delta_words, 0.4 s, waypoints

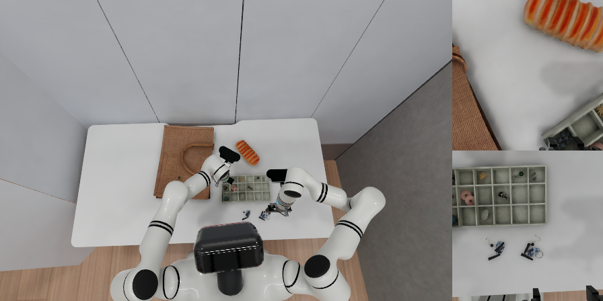R 208 1122 153, 1 99 -11, 100 0 4, 59. L -2 1262 325, 8 99 14, 87 0 -50, 23. Camera 1303, 0 94 35, 100 0 0

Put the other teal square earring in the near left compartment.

R right 0 tipaway 0 L left 22 up 35 near 10 tipnear 4 ccw 7 open 5
